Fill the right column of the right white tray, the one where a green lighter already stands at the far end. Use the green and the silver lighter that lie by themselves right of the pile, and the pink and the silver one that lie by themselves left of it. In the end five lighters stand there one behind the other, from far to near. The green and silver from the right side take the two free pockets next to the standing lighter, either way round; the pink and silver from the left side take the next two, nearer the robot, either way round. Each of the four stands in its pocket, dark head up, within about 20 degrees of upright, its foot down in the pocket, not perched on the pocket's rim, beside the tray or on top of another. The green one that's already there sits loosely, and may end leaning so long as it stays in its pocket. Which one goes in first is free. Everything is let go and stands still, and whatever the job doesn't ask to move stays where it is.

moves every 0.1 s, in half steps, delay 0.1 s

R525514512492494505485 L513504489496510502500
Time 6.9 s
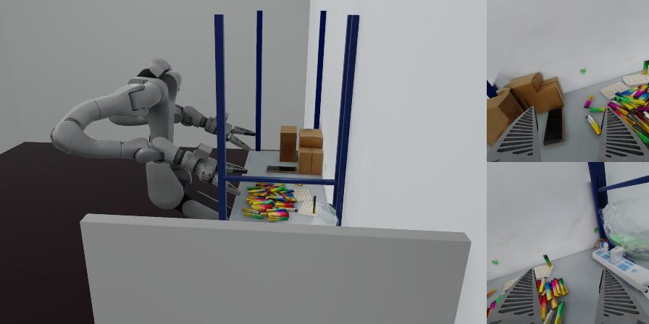C521 R497666625593535490479529407119e341616604 L508666756593537491480528406119e344628762

R548528521485486512485 L526506477494522503500
R559526526481484512493 L534502474494524501500e549560563
R563522528481482510485 L537500472494524503500e557560571
R565524530481480510485 L537504468494526505500
R563522524481482510493 L537500470494524503500
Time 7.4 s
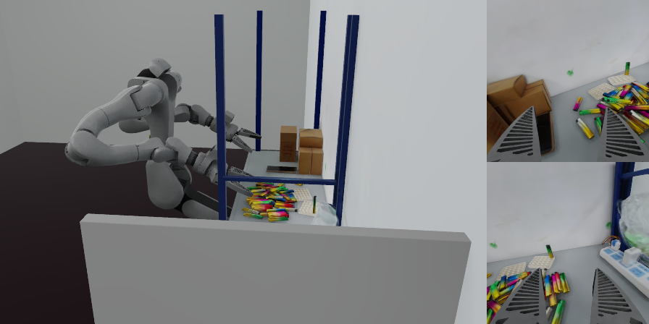C521 R508673631590544496488516402090e357625593 L513669751588540473462522410119e354639773

R563522526481482510484e608532459 L537500472494524503500
R567522525479480510484e615526464 L537502470494526503500
R564512518481484508493 L536500474494524503500
R566510515481482510485 L539502472494526505500
R570514517479476512485e619518484 L545504467495532507500
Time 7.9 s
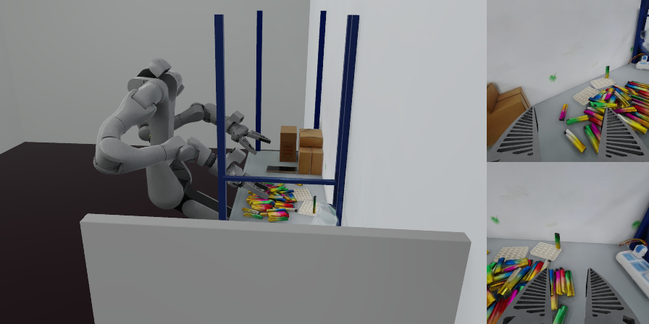C521 R521683639583555503503502400064e383631583 L521670744577541452442515420119e373651785

R559494502482484506493e575532504 L534500480498522504500
R551492507487484507485 L536500480498522504500
R544514516484480518485 L541506466495530509500
R547502509482478520487e614520515 L554506458495532509500
R549484503484480516495 L558504454497530510500e629474563
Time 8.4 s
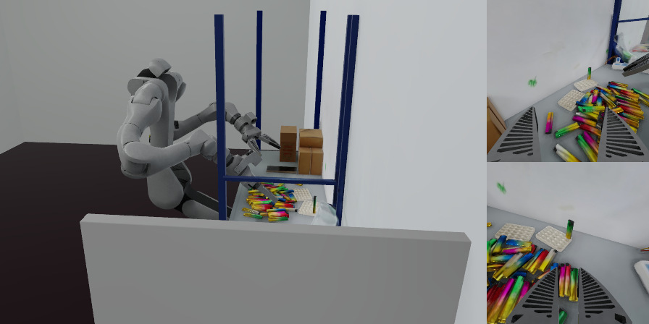C521 R530691643572569509522489403034e406636583 L530673736560543432423506436119e397654798

R534488503489486511500 L545500465499520506500e598466554
R528490503491488511500 L545504471501512508500
R521502506489486515500 L544510453497514510500
R523500506489484515500e577474506 L549504449497514510500
R520492502478468502500e556460492 L549502447497508512500e591474505
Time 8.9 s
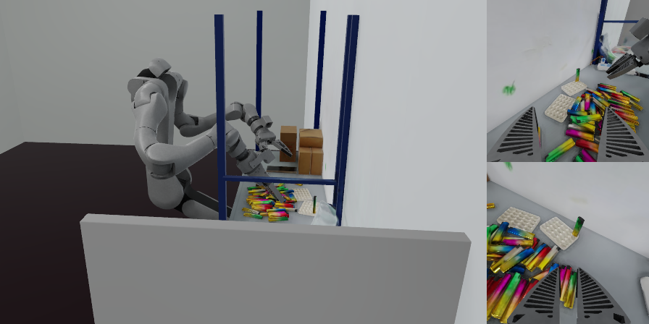C521 R534694645558580511538485409030e427637587 L540677723542546422413496451119e422650806

R521478492465450491500 L549500445497502512500e582476500
R504490496459444492500 L549506451499500510500
R500492498459444492500 L545504445497498510500
R500488500461444492500e508424463 L544502441495496513500
R508480497461442490500e503422466 L542504439497496512500
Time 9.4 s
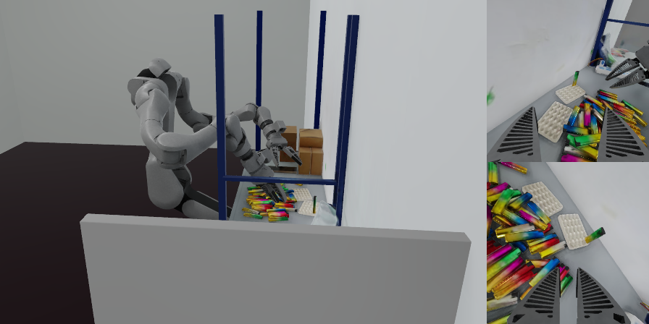C521 R535695646556582511571459443030e434627583 L550680708534549420413485453119e442647802

R523464494462444486500 L542504439497492512500
R514474499459442488500 L540504440497490512500
R510478501459438488500 L536506436497492512500
R512476503457436488500 L538508436497492512500
R508480499457438490500 L538508436497490512500
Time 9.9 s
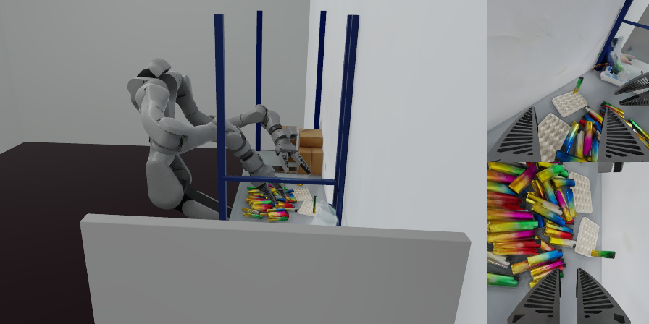C521 R535694646557581511581442508030e431614577 L560684691534551421419472448119e456649789

R508486499459440490500 L536506434495490513500
R506492497461442492500 L533506432495492513500
R502498496461444492500 L533508432497492512500
R502498496459444492500 L535508432497490512500
R498500496451432493500 L520502458499494508500
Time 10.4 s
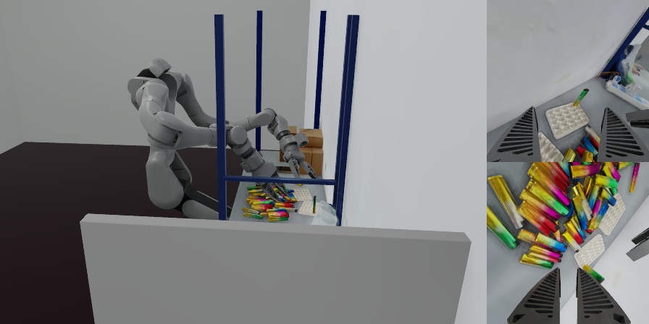C521 R536692646558581512559448562030e428609575 L568687676534553422427463442119e465649777

R500500496443420490500 L504498481
R499502494441416490500
R497502494441416490500
R500500498440416488500e527500505
R498502500439416490500e531502509 Le503494510
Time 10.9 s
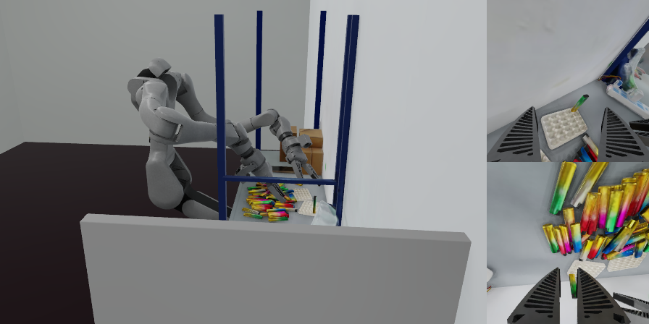C521 R537691645558580512493491599030e431605575 L569687672534553423429461442119e467648772

R486516501439416494500 Le503494512
R490508503441416492500 L505500506
R496498502441416490500
R492502503439416492500 L500496498
R492500503439416490500
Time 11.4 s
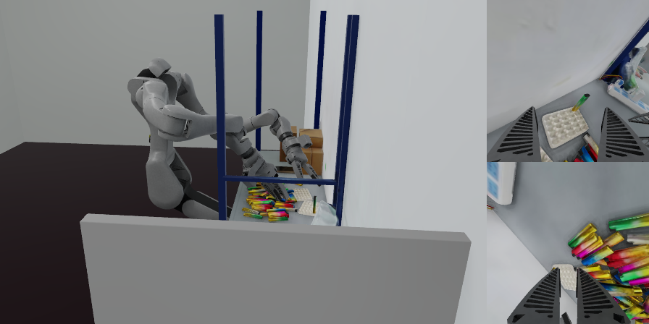C521 R537692645557581511430542558030e438604577 L569687673534554423429461441119e468647773

R496496502436410488500
R498492500430400487500
R502488502422390484500e514384499
R488488501430404499500e546368513
R483476494439428512500e570364531
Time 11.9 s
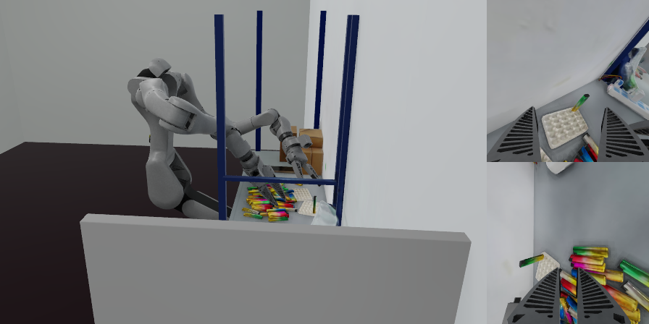C521 R533697646554583512417555488030e440595577 L569687673534554423429461441119e468647773

R497464490458460518500e573386543
R488482501474476523500
R474500503481478528500
R470504501483478530500e543434548 Le501494512
R472502503489478529500e539434548 Le501494512
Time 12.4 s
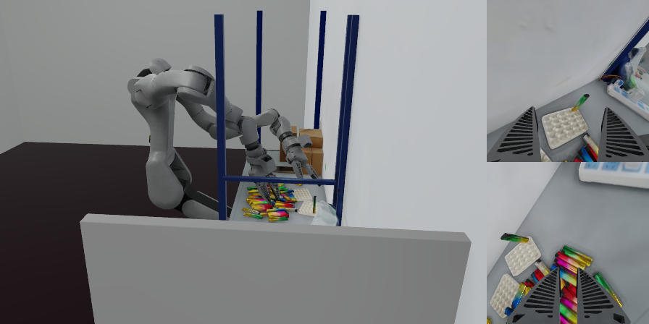C521 R525696645529596500420524445030e455572587 L569687672534553422429460442119e468647774

R474498501491476529500 L505502508
R472500501493474531500
R468504501497476532500e530480537
R464508504503476534500e530486535
R466506501505474532500
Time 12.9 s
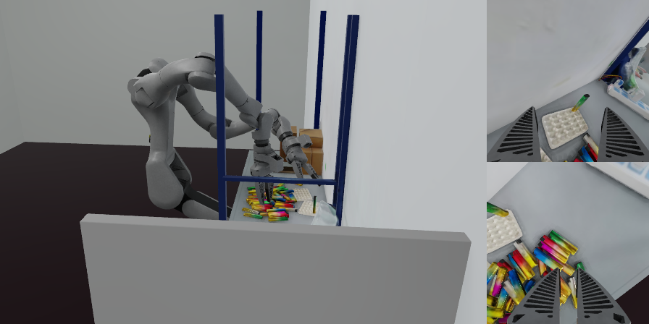C521 R518696645504600500429503430030e462565595 L569687673534554423429461441119e468646775

R464508502509476531500
R460510504513476531500e528528521
R476508502508486517500e521502526
R480506500507488513500
R478504504514486517500
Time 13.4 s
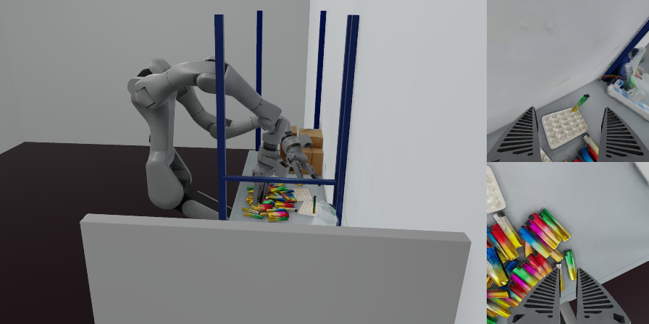C521 R510698645481598506444494417030e468569601 L569687673534554423429461441119e468646775

R476506502514486519500 Le501494512
R482506502507492511500e519502524 Le501494512
R486506503507494507500e517492524 L505502506
R494498505509492505500
R490500505509492507500
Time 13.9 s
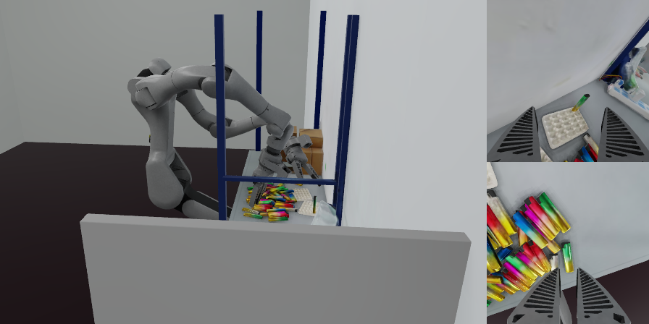C521 R507698645470595512452496412030e471573603 L569687673534554423429461441119e469645776

R484504502509494509500
R486504503509494509500e511516513
R486504501509494507500e514514517
R492502505506494503500
R496502504 Le501494510
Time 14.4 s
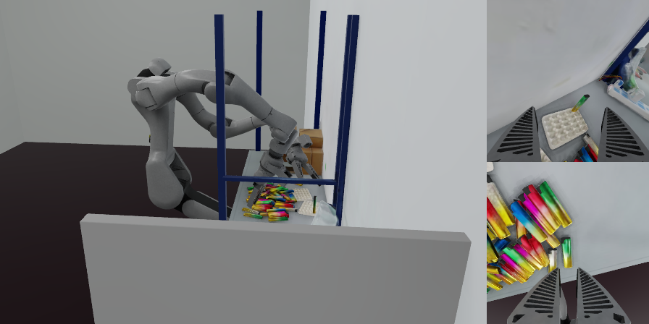C521 R504699645464592517456499410030e473577605 L570687673534553423429461441119e469645776

Le501494510
L503502506
hold
hold
hold
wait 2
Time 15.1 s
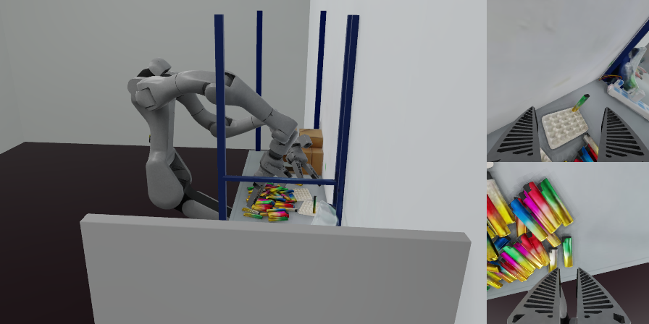C521 R504699646464592517457500410030e473578605 L570687673534554423429461441119e469645777

hold
hold
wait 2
R500524500505500512500 L505502487493492511491
R502548500510500523500 L510506475488486523491
R494558497506498516500 L507512465487484531483
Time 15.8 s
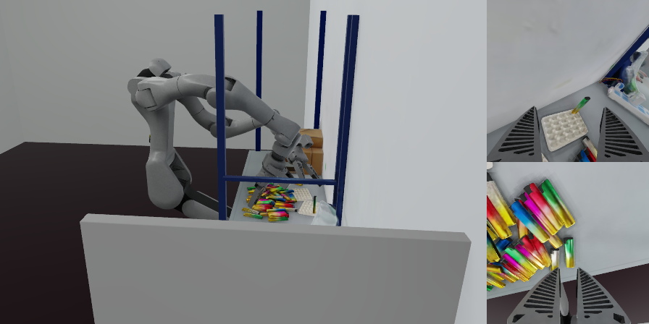C521 R504701646460589521455501411030e474583606 L571687672535553423433456440112e469645775

R496554500500492504500e509572527 L508508461487482531483
R494534503 L508506459487484529483
R496520500 L504506455485484530483
R500510500 L506504459485484530483
R498506502 L502506456487484529483e516486458
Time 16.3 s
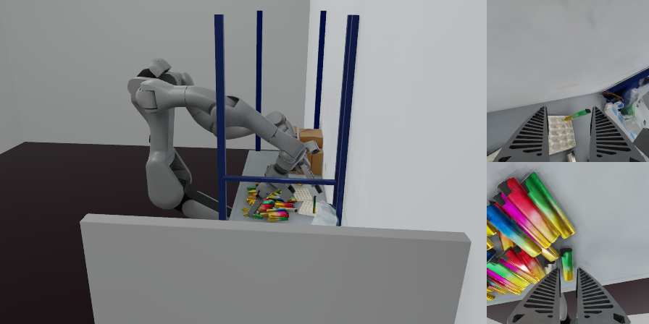C521 R504710646455587521457500410030e477598612 L575690664534553422461433437073e473645760

R498504502 L504504455487484529483e516482462
R500504502 L509510465489484529483
R500504500500500500494 L504508459488488525483
R500502500500500500494 L500506460492492519483
L503506468493494513483
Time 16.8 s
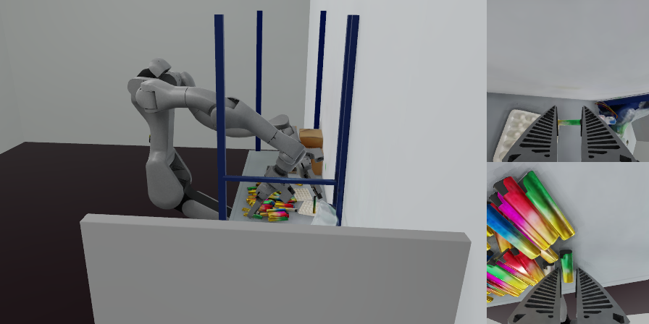C521 R504711645455587521457500410026e477599612 L576693656532554422485421440040e476642753

L502500480497498506483e511488509
R500500502500500500495 L503502488498498504483e510490515
R500500502500500500495 L508514501500496504485
L503510494498496504489
L503504490498496504493
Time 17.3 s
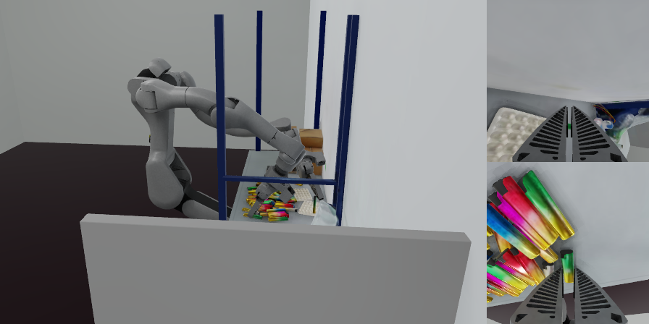C521 R503711646455587521457500410020e477599612 L577695652532553422492419442003e478639752

L503504490496498504500e509490509
R500500500500500500491 L499504490e509490513
R500500500500500500491 L502510502500496504500
R500500500500500500488 L500506498
R500500500500500500492 L497502494
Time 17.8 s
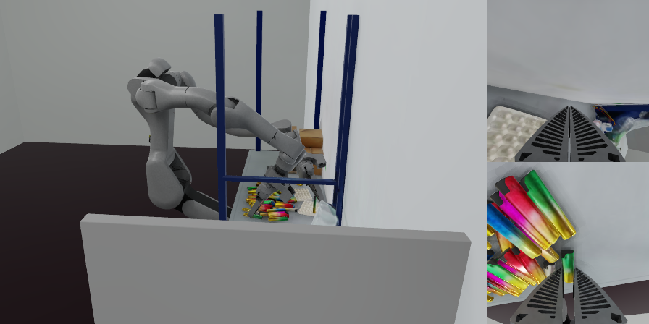C521 R504711646455587522457500410018e477600612 L577696650532553422496418443000e479638753

R500500500500500500492 Le503496508
R500500500500500500492 Le503496508
L501508508
L498504502
hold
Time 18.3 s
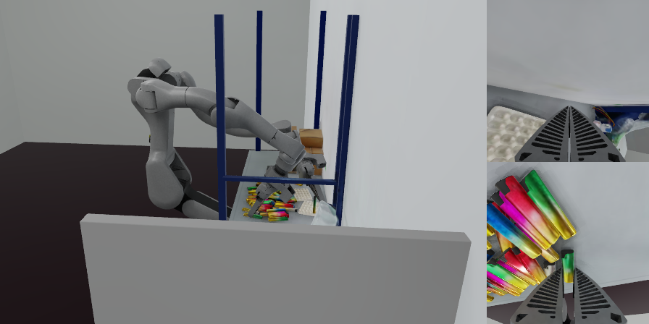C521 R504711646455587522457500410018e477600612 L577696649532553421496418443000e479638753

hold
hold
hold
hold
R500494500
R500486500
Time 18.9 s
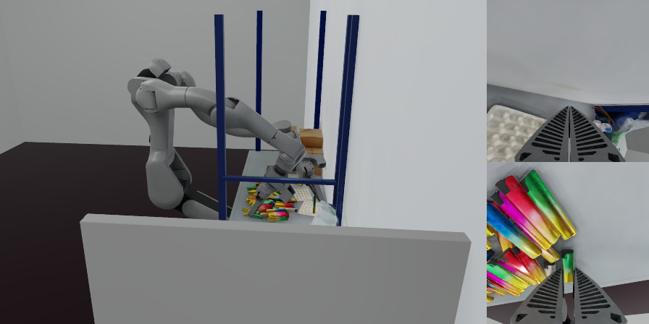C521 R503711646455587522457500410018e477597612 L577696649532553421496418443000e479638753

R506464497495500490490
R508444495490500479490
R526430503487500469490
R537430506484500463490e457356472
R555442506484500465490e459406472
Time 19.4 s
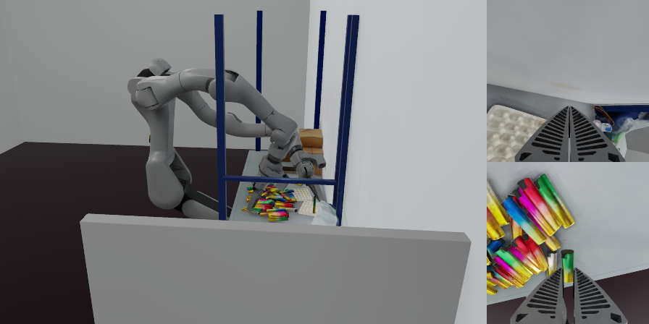C521 R504703646467593514458499409018e475573611 L577696649532553421496418443000e479638753

R569452509489502469490
R559468502489500475490
R559470510489498473490
R567468511485496469490e490458517
R551474509490498479490e493474511
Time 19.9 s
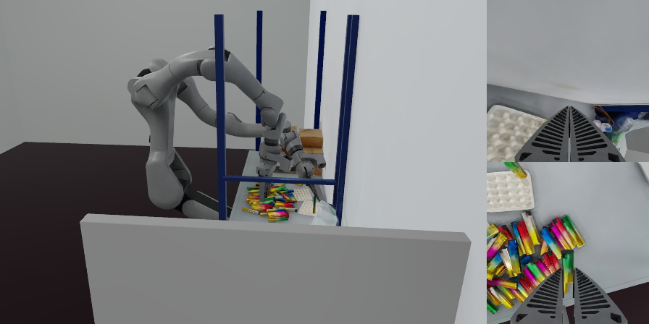C521 R520693649496600502459500409018e470556611 L577696649532553421496418443000e479638753

R540484502488500479490
R544486500481498472490
R542488502478498466490
R537490504480498466490
R532492503478498466490
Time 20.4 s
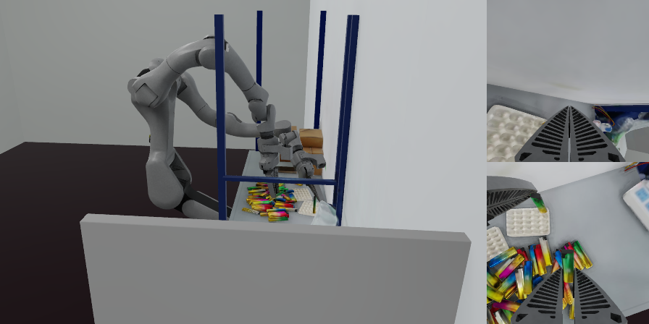C521 R530691650520597488459497409018e469548620 L577696649532553421496418443000e479638753

R532494503478498466490e510474583
R530496503479498468490e516486595
R532494499475498468490
R530496501475498468490
R524502502477498470490
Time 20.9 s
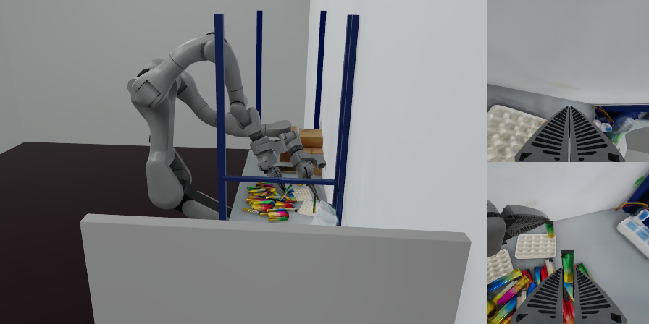C521 R539689651545585472458492409018e472546637 L577696649532553421496418443000e479638753

R530506501477498470490
R534508501477496470490
R546518499485492473490e528580539
R552524497492490479490e525574510
R545524489496492484490
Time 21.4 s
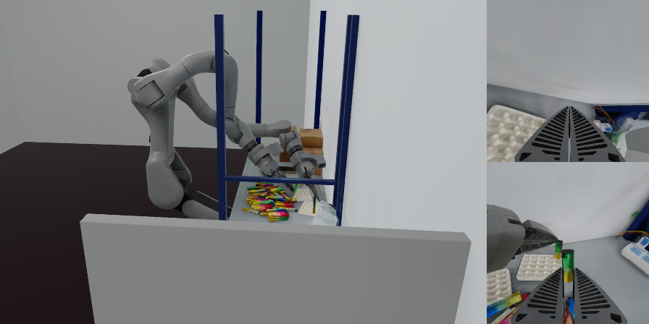C521 R550690652567565463460489409018e479561654 L577696649532553421496418443000e479638753

R534518495497494488490
R526516497495496488490
R522516502493496489490
R519516504493496491490
R516512502495498492490
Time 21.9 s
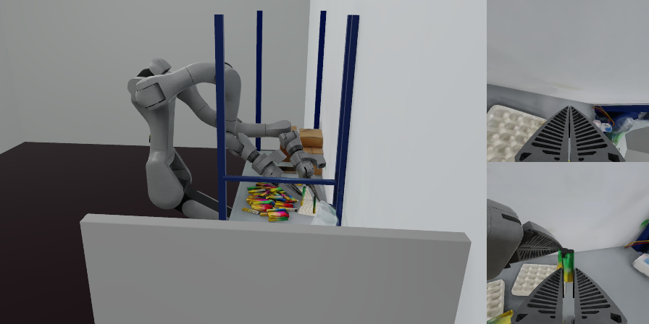C521 R557694652575555464463489408018e482573656 L577696649532553421496418443000e479638753

R512508501495498494490
R510506497495498494490
R510506497495500494490
R510506497
R510504497498500496490
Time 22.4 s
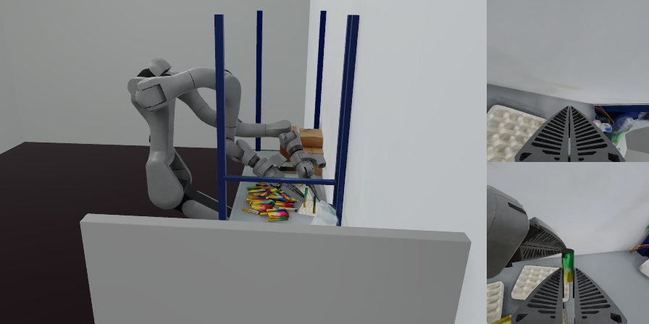C521 R560697653578551464464488407018e482579659 L577696649532553421496418443000e479638753

R510504495495498494490
R506502497
R502502496
R503496494
R503496494
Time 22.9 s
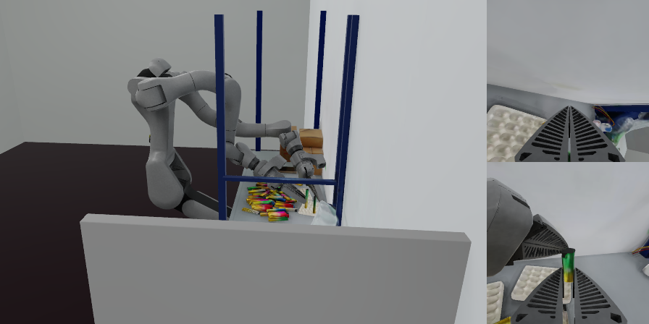C521 R561698653580548464465488407018e482583660 L577696649532553421496418443000e479638753

R503496492
R503496492
R502496496
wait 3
R510504497
R518510496
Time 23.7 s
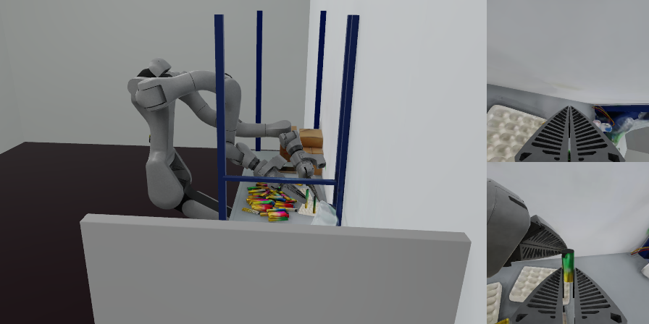C521 R563697652580547463465488407018e482583660 L577696649532553421496418443000e479638753

R516518500498500504490
R512522501
R508518501
R502520502
R500518502
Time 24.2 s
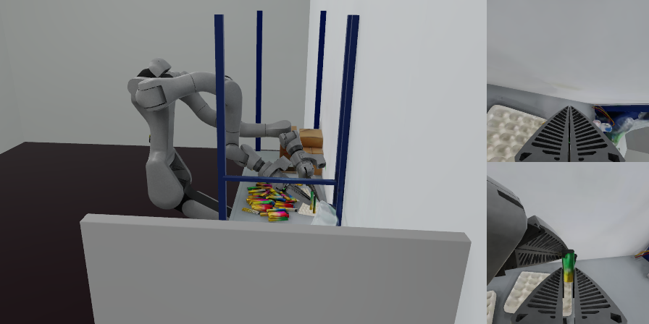C521 R567699651580548463465487407018e482585659 L577696649532553421496418443000e479638753

R498518502
R496516502
R494516503
R494514503
R494512503
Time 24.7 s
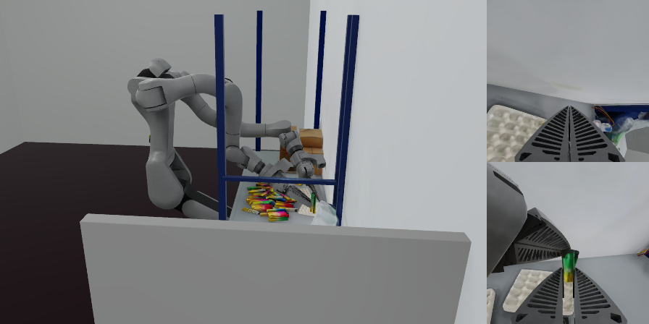C521 R567701652580548463465487407018e483587659 L577696649532553421496418443000e479638753

R496510502
R496508504
R497506506
R497506506
R499508508
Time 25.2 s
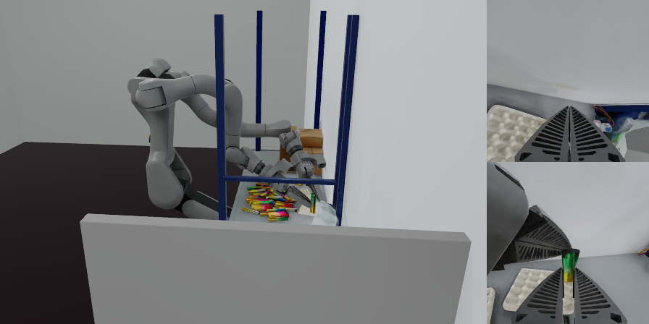C521 R567702652580548462465486407018e483588659 L577696649532553421496418443000e479638753

R499510510
R497512506
R494514505
R494512505
R494510505
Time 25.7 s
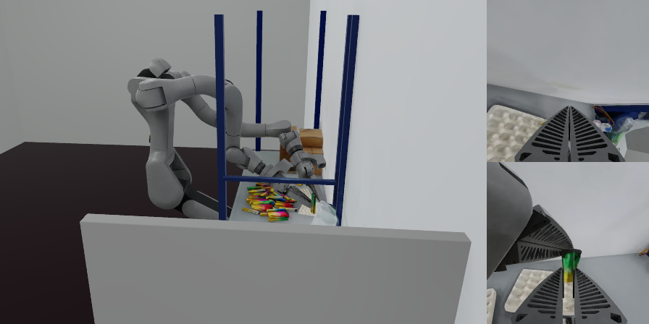C521 R568702653580547462464487408018e483589659 L577696649532553421496418443000e479638753

R494510505
R494510503
R494508503
R496508502
R496508502
R496508502
R496506502
R496506502
R494508503
R494508503
R496506502
R496506502
R494506503
R492506503
R492506505
R494508505
R496508504
R497510506
R495510507
R495508507
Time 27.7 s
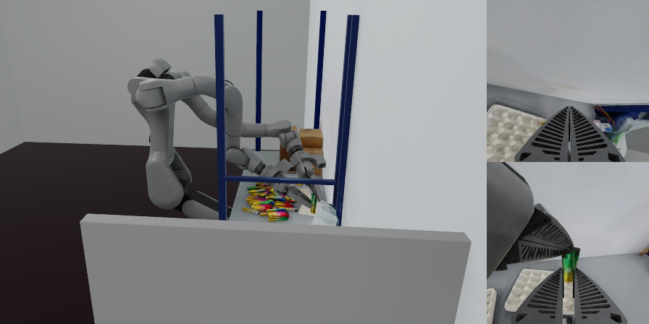C521 R568703653580547462464486408018e483589659 L577696649532553421496418443000e479638753

R495508507
R494508505
R494508505
R495508507
R495508507
R494508505
R494508505
R494508505
R495508507
R495508507
R494508505
R494506505
R496504502
R498504502
R498502502
R498500502
R498498502
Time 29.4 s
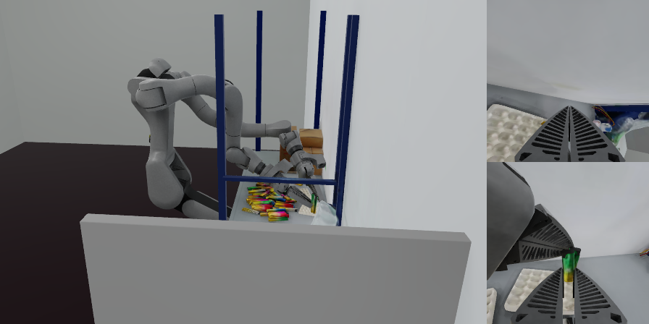C521 R568702653580548462465486407018e483589659 L577696649532553421496418443000e479638753

R500496502
R500492502
R498488502
R498482504
R492482501
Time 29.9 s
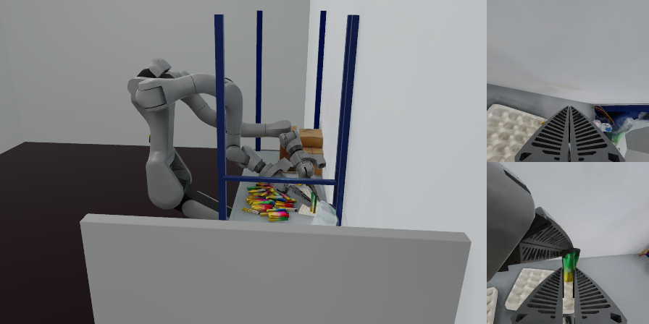C521 R567701653579549463465486407018e483586659 L577696649532553421496418443000e479638753

R487484495
R487484495
R490486497
R494488499
R496488498
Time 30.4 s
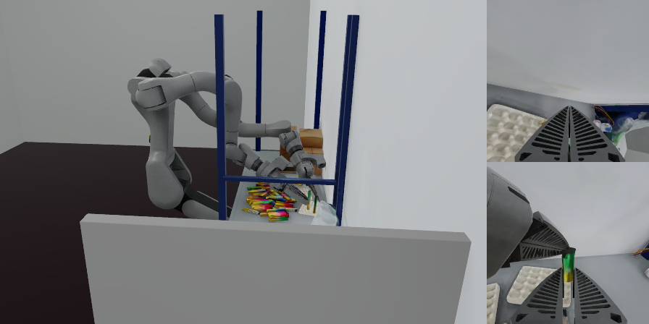C521 R563699652579549463465485407018e482584659 L577696649532553421496418443000e479638753

R494488499e497490510
R494488499e497490510
R496488502
R500490500
R502494502
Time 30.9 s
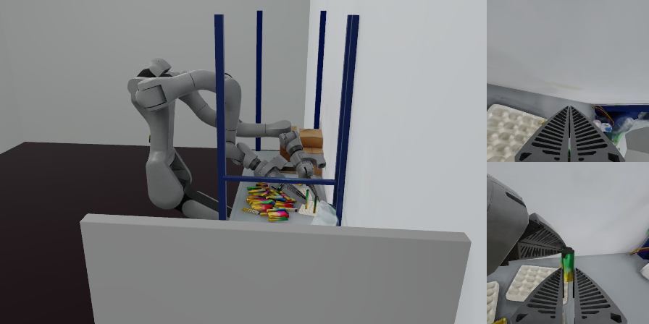C521 R561698652579549463465485407018e482582660 L577696649532553421496418443000e479638753

R502494502
R502494502
R502494502
R502496502
hold
hold
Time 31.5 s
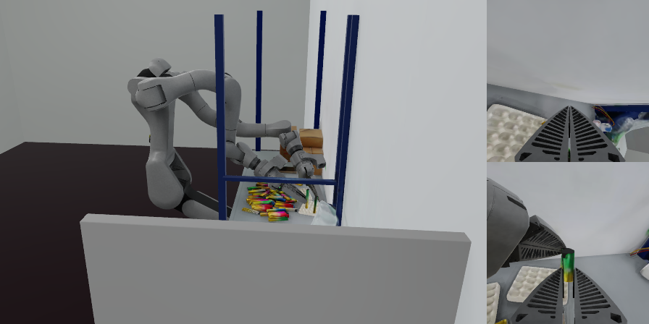C521 R562697652579549463465486407018e482582660 L577696649532553421496418443000e479638753

hold
R508504501
R516510502
R516518500498500502490
R512522501
R508520499
R504518498
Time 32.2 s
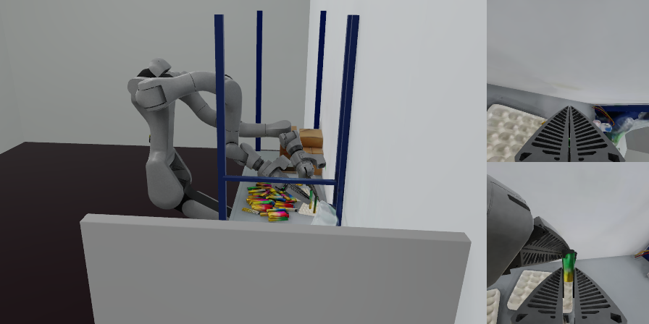C521 R566699653579548463465487407018e482584659 L577696649532553421496418443000e479638753

R500518498
R498516496
R496516496
R498516496
R496512498
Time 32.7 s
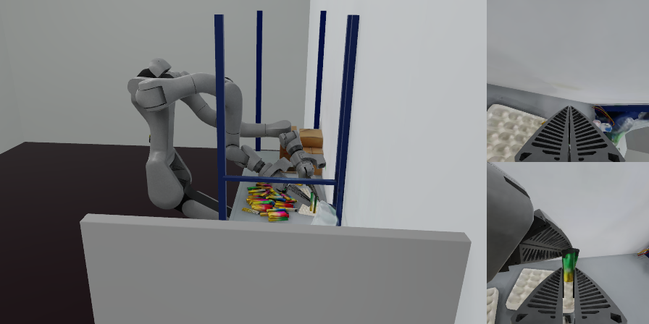C521 R567701653579548463465487407018e482586659 L577696649532553421496418443000e479638753

R494510499
R496508500
R496508502
R498508502
R498508502
